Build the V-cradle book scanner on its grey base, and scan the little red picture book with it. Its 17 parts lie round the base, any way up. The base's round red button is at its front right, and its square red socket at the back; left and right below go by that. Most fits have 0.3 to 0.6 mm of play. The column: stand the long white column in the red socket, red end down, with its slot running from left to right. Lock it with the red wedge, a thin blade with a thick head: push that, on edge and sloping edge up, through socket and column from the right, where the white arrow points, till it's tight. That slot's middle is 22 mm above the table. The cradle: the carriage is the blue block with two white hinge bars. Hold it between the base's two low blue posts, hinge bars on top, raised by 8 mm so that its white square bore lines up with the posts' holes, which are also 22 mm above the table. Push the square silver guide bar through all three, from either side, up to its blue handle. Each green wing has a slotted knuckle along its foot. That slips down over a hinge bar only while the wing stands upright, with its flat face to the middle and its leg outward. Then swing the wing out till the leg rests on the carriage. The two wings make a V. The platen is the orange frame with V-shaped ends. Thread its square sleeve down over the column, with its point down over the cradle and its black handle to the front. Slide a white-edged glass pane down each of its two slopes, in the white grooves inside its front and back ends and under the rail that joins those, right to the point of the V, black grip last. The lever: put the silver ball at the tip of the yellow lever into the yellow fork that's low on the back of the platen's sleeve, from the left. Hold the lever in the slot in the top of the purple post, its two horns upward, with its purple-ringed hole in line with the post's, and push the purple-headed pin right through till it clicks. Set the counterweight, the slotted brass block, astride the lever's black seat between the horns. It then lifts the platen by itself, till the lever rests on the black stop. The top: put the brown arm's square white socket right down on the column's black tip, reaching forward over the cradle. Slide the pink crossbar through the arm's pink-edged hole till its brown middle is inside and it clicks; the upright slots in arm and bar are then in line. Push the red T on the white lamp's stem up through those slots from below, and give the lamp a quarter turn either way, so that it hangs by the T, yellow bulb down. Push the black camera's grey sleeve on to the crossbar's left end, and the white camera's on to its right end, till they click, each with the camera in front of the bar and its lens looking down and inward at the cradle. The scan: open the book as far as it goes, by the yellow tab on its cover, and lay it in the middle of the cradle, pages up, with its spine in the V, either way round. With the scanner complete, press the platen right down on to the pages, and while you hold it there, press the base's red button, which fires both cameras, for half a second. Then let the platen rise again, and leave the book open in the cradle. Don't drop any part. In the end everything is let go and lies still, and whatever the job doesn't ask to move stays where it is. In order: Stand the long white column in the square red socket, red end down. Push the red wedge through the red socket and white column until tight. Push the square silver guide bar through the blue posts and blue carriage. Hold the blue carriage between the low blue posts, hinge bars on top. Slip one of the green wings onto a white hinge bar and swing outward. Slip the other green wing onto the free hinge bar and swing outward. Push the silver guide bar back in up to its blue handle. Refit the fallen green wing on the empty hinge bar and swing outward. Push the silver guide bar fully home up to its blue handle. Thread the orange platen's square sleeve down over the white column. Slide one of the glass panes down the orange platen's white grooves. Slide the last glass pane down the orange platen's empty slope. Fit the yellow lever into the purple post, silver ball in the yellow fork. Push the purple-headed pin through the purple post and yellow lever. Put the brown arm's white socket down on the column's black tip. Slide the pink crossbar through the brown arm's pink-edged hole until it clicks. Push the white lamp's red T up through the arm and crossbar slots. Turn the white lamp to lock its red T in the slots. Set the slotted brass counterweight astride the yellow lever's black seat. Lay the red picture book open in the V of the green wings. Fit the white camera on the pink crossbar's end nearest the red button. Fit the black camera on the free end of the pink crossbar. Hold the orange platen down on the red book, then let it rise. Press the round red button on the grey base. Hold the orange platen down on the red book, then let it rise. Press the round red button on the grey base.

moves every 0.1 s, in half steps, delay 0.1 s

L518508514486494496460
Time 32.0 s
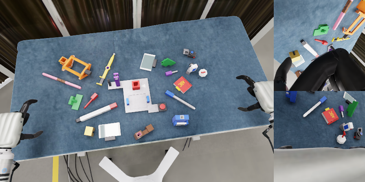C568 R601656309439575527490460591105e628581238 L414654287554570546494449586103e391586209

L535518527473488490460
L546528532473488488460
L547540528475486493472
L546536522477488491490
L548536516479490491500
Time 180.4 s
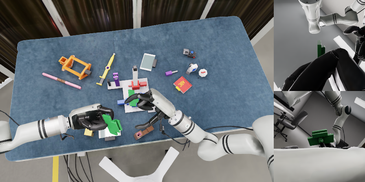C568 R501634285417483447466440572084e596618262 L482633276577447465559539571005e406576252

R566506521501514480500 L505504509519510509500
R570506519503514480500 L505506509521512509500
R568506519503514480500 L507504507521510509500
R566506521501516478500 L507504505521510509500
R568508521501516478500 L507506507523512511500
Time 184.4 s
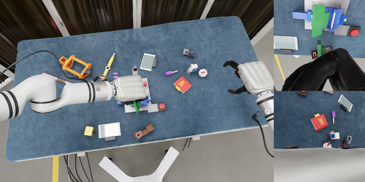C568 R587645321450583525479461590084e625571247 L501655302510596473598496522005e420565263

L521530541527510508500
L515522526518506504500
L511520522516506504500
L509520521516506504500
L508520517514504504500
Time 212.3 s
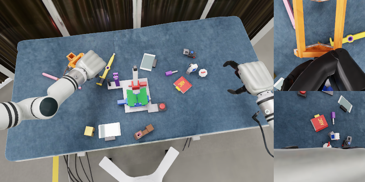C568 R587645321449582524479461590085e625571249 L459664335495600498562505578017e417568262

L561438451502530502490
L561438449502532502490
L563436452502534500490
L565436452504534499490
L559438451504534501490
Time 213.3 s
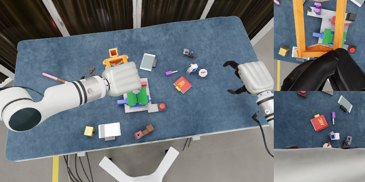C568 R587645321449582524479461590085e625571249 L494632306495600503596504527017e411550252

L550464460497520496490
L532488474497512496490e497518506
L523498481496508498490
L520496486497506496490
L515496490497504496490
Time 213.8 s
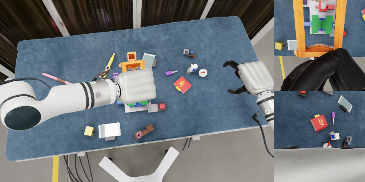C568 R587645321449582524479461590085e625571249 L504625298499600501599501513017e409554252

L509498493
L504504499
L502510500
L500514500
L500514502
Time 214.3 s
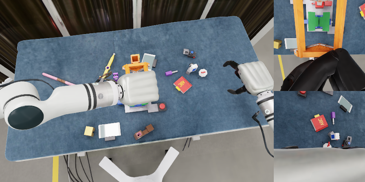C568 R587645321449582524479461590085e625571249 L505627297500600500599500512017e409556253

L500508502
hold
hold
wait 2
L500502500504502501490
L500504500
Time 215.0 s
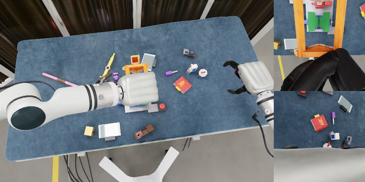C568 R587645321449582524479461590085e625571249 L505628297500600500599500512017e409557253

L500510498
L500514500
L498514500
L498512502
L500510502
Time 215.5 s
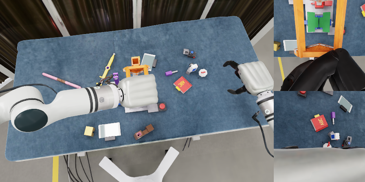C568 R587645321449582524479461590085e625571249 L505631297500600501599500511017e409559253

L500510502e505498505
L500510502
L502512496
L500512500
L500512500
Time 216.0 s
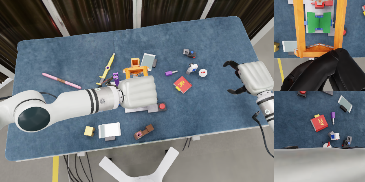C568 R587645321449582524479461590085e625571249 L505633297500600501599500512017e409560254

L500512502
L500510500
L500510502
L500510500
L500512500
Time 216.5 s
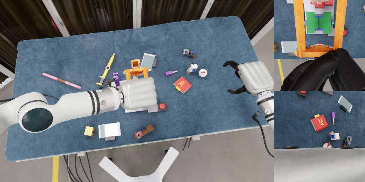C568 R587645321449582524479461590085e625571249 L505636297500600501599500512017e409562255

L500514500
L500512500
L500512500
L500514500
L500514500
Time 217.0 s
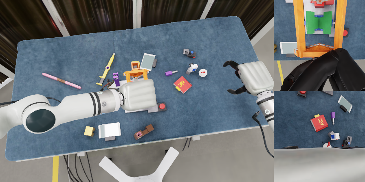C568 R587645321449582524479461590085e625571249 L505639297500600501599500512017e409565255

L500512500
L500514500
L500514500
L500514500
L500514500
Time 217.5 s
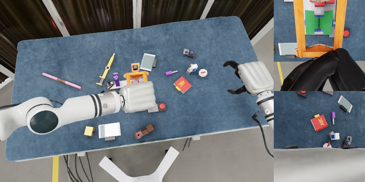C568 R587645321449582524479461590085e625571249 L505643297500600501599500512017e409568256

L500512500e503502504
L500510500e505502505
L502512498e505504505
L502514498
L502514498
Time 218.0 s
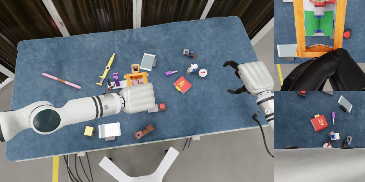C568 R587645321449582524479461590085e625571249 L505646297500600502599500511017e409570256

L500514500
L500512498
L500512498e503504504
L500514500
L500514498e503506504
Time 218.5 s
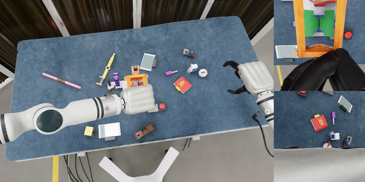C568 R587645321449582524479461590085e625571249 L505649297500600502599500511017e409573256

L500514498e503506504
L501514496e503506504
L501514496e504506502
L502514498
L502516500
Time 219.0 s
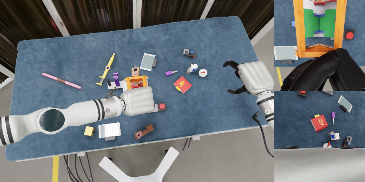C568 R587645321449582524479461590085e625571249 L505652297500600502599500511017e409577256

L502510500
L502510498
L502514500
L502512498
L502510498
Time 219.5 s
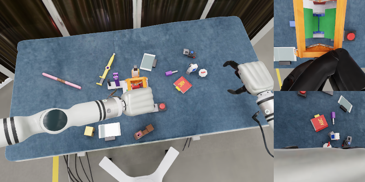C568 R587645321449582524479461590085e625571249 L505655298500600501599499512017e410580256

L500512500
L500512498
L502512498
L502514500
L502512500
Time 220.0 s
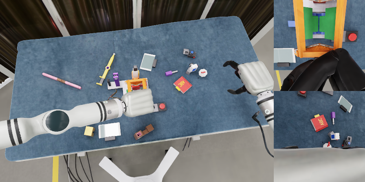C568 R587645321449582524479461590085e625571249 L505659297500600501599500512017e410583255

L500510498
L500512498
L502512500e497526490
L502512500e499528490
L500514502506504503490
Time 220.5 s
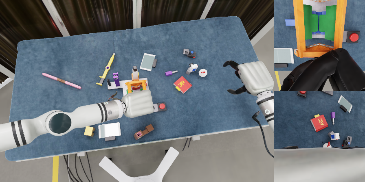C568 R587645321449582524479461590085e625571249 L505662297501600500599499513017e410587254

L500510502
L502510500
L502512500
L502510500e500526488
L502510500e500528486
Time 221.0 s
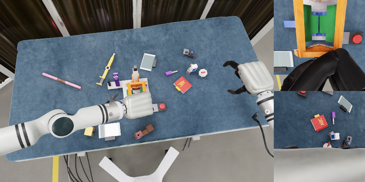C568 R587645321449582524479461590085e625571249 L505665297500600501599500512017e410591253

L500512502
L502510500
L502510500
L502508500
L502506500
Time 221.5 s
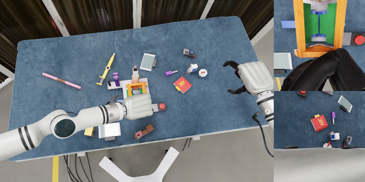C568 R587645321449582524479461590085e625571249 L505668297500600501599500512017e410597250

L500504500
hold
hold
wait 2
L500500500500500500521
L500500500500500500521
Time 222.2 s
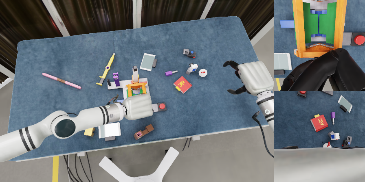C568 R587645321449582524479461590085e625571249 L505669297500600501599500512017e410598249

L500500500500500500510
hold
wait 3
L500486500
L500472500
L500454502e496428532
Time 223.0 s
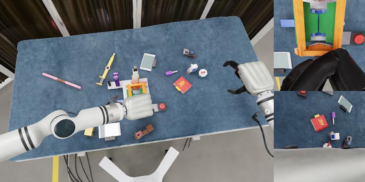C568 R587645321449582524479461590085e625571249 L505667297501600501599499512025e410596250

L498442502e498414534
L498464502
L498490502
L498502498
hold
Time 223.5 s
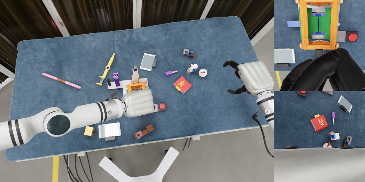C568 R587645321449582524479461590085e625571249 L505659298500600502599499512025e409584255

hold
L496496483514504502534
L494490471528508502534
L480504453534506500517
L469516448534500500505
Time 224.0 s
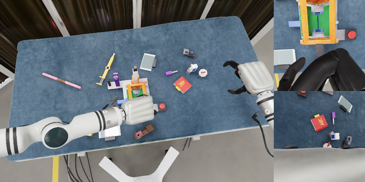C568 R587645321449582524479461590085e625571249 L505658293500599516600499507054e408584253

L479516461516498500500e485514478
L478518469512494500500
L464526465520492503500
L463538447514490502500
L461534457514490502500
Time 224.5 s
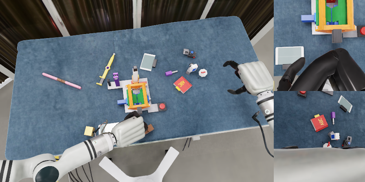C568 R587645321449582524479461590085e625571249 L496663283497593535599500510055e402591243

L457534458514490502500
L455536462514490504500
L457536462512492502500
L460532467510496501500
L465526471510498503500
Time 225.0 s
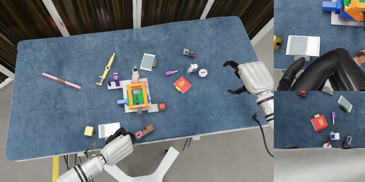C568 R587645321449582524479461590085e625571249 L485673272492589545598500518055e398600227

L473518478508500501500
L486510486
L487508492506502501500
L485510490506504501500
L485512488506504503500
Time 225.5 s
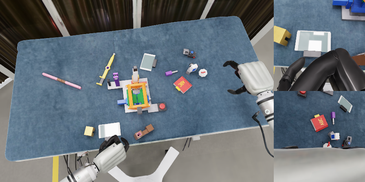C568 R587645321449582524479461590085e625571249 L479677268491586550599500517055e398601223

L489508493506504501500
L491508493
L491506493504504501500
L493506493504504499500
L493508495504504501500
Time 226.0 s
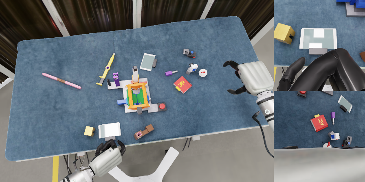C568 R587645321449582524479461590085e625571249 L476679266492584554599501514055e398602223

L496504498
hold
hold
hold
L503510510
L501518520502502498500
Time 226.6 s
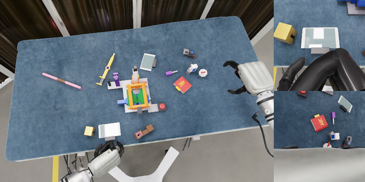C568 R587645321449582524479461590086e625571249 L475681266492583555599501513055e399602224

L501516524
L502512518
L500512512
L499512510
L501508508
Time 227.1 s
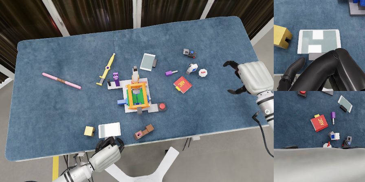C568 R587645321449582524479461590086e625571249 L475685270493583556599500512055e401605226

L501506508
L501506508
L499506504
L500506500498498500500
L500504500
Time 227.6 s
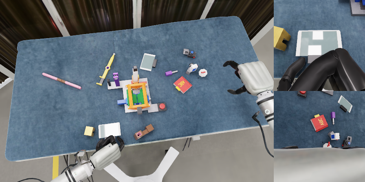C568 R587645321449582524479461590086e625571249 L475687271493583556599500512055e402607227

hold
hold
hold
L500500500500500500460
L500500500500500500460
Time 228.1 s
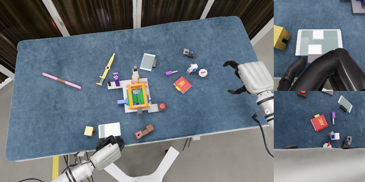C568 R587645321449582524479461590086e625571249 L475687271493583555599500512049e402607227

L500500500500500500463
L500500500500500500463
L500500500500500500463
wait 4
L500476500499500496490
L500454500497498494490
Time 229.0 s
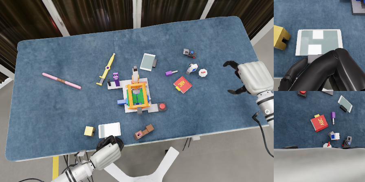C568 R587645321449582524479461590086e625571249 L475687271493583555599500512043e402606227

L498448512490494483490
L497454520483490474490
L498458528486488472490
L502464531484490472490
L502470533484490470490
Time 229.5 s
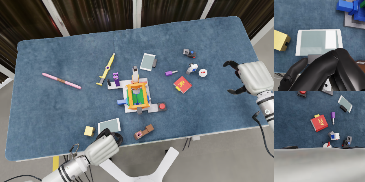C568 R587645321449582524479461590086e625571249 L476676274508590543596481521043e399600230

L500472534486490470490
L498476532484490472490
L500476532484492472490
L498478532484492472490
L496480532484490470490
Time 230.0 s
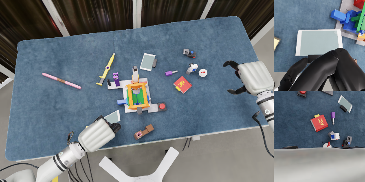C568 R587645321449582524479461590086e625571249 L476669281531591528585460535043e400598235

L496480530484490470490
L498482528482492471490
L499482526482492471490
L497484526482492471490
L497486524482492471490
